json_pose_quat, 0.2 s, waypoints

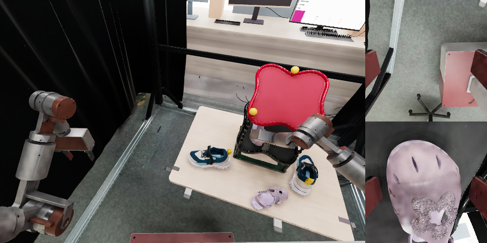R 590 -384 159, 65 0 -76, 19 97 17, 81. L 465 423 198, -3 2 -100, -2 -100 -2, 84. Base. Camera 60 -2 830, 69 -1 -72, -1 -100 0
{"right": {"position": [0.590, -0.384, 0.159], "rotation": [0.341, 0.120, 0.931, 0.045], "gripper": 0.081}, "left": {"position": [0.465, 0.423, 0.198], "rotation": [0.008, -1.000, 0.011, 0.013], "gripper": 0.084}, "base": [0.000, 0.000, 0.000]}

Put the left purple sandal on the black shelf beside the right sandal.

{"right": {"position": [0.591, -0.384, 0.160], "gripper": 0.080}}
